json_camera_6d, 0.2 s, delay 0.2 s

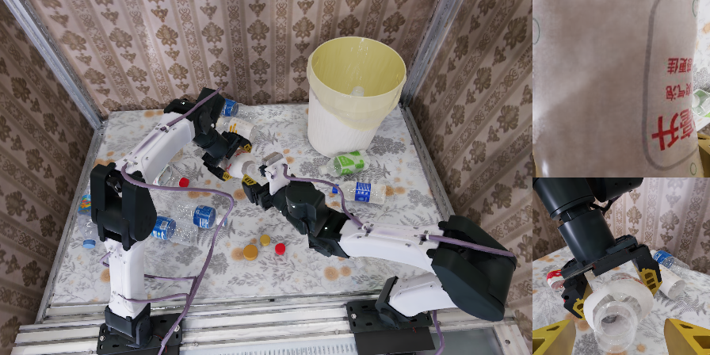R -20 -13 755, -59 -59 56, 80 -51 31, 56. L -81 -40 878, 48 43 77, 59 -80 8, 73. Camera 860, -2 -54 -84
{"right": {"position": [-0.020, -0.013, 0.755], "rotation": [-0.099, -0.633, -0.767, 0.804, -0.505, 0.313], "gripper": 0.056}, "left": {"position": [-0.081, -0.040, 0.878], "rotation": [-0.646, -0.421, 0.637, 0.595, -0.800, 0.075], "gripper": 0.073}}

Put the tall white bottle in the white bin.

{"right": {"position": [-0.032, -0.018, 0.769], "rotation": [-0.123, -0.642, -0.757, 0.806, -0.510, 0.301], "gripper": 0.057}, "left": {"position": [-0.081, -0.040, 0.878], "rotation": [-0.647, -0.421, 0.636, 0.594, -0.801, 0.074], "gripper": 0.034}}
